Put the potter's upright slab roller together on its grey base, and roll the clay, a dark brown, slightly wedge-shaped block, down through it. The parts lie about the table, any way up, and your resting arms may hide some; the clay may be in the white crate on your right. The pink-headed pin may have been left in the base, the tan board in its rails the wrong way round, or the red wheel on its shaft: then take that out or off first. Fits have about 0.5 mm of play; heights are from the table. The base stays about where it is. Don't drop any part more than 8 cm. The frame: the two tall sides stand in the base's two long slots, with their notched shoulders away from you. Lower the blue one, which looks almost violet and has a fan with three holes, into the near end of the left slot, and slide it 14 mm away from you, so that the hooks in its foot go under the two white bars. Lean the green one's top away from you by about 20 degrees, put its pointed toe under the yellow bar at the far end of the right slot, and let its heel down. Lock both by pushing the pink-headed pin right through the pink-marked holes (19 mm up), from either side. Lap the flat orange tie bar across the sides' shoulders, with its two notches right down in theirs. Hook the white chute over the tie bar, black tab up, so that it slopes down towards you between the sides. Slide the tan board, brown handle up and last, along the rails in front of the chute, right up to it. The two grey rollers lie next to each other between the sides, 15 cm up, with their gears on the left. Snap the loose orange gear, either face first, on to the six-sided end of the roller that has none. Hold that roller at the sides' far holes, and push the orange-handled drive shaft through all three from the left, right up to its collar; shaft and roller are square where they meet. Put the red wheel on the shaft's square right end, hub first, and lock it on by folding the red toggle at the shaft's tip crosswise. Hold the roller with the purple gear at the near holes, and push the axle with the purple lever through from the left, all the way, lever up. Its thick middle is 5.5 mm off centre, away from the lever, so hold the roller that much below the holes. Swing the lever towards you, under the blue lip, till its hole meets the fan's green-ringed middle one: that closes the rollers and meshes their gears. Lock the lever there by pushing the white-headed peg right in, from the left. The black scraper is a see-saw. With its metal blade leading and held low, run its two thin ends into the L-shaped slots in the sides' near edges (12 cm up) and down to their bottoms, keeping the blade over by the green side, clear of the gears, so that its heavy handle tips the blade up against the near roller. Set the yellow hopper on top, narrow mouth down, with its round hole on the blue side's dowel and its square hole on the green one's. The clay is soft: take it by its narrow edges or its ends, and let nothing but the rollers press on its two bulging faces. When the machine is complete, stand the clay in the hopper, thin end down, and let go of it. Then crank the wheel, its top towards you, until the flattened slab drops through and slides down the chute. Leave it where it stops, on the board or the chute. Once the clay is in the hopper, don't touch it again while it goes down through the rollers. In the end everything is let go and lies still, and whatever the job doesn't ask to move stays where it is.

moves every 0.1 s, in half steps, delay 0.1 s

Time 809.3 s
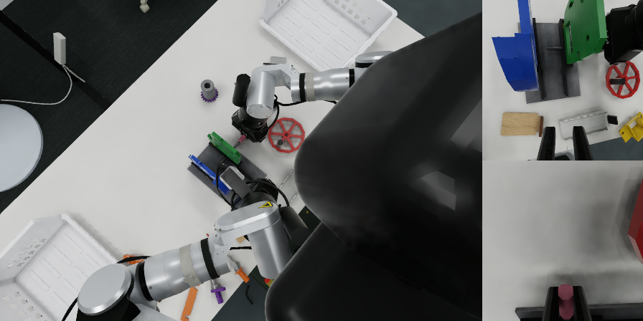C579 R502731318486598484576500434016e570642321 L504687266490592538570479568019e451622216

R493500493
R493500493
R493500493
R493500493
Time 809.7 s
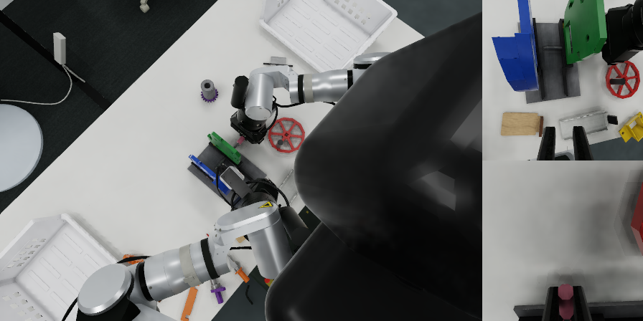C579 R501731317486598484576500434016e569642320 L504687266490592538570479568019e451622216

R493498493
R493498493
R492500491
R492500491
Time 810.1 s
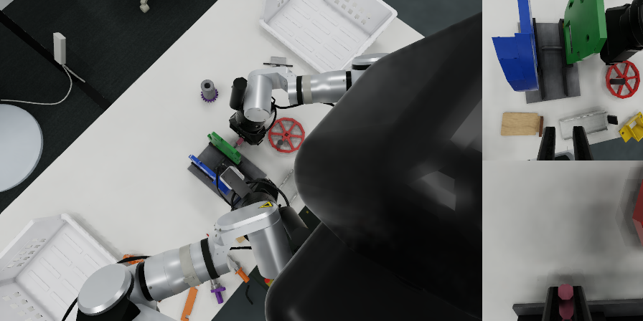C579 R500731316487598484575500434016e569643320 L504687266490592538570479568019e451622216

R493500493
R493500493
R493500493
R493500493
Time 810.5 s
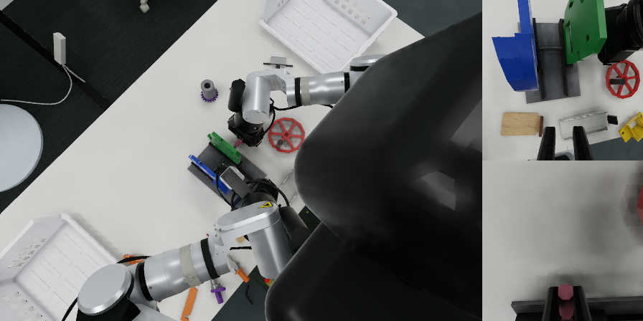C579 R499731315487598484575500434016e568643319 L504687266490592538570479568019e451622216

R493500493
R493500493
R493500493
R495500491
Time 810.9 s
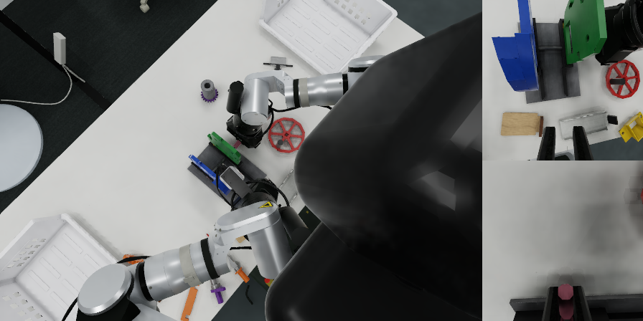C579 R498731314487598484575500434016e567643319 L504687266490592538570479568019e451622216

R494500490
R492500491
R500500500
R500500500
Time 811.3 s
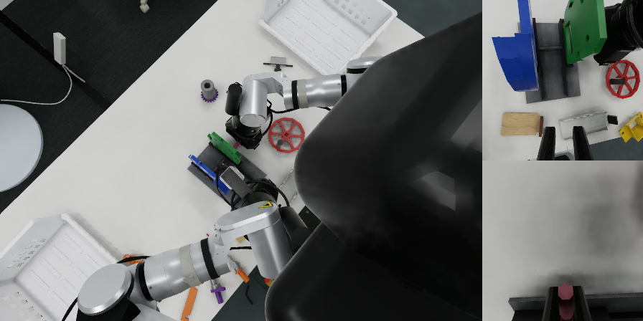C579 R498731313487598484576500435016e566643319 L504687266490592538570479568019e451622216

hold
hold
hold
R499500499500500500514
R499500499500500500507
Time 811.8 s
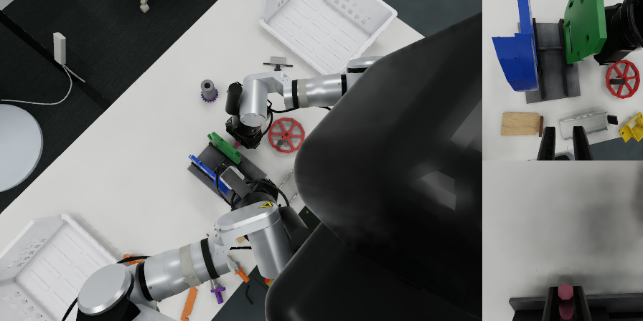C579 R498731313487598484576500435016e566643319 L504687266490592538570479568019e451622216

hold
hold
hold
hold
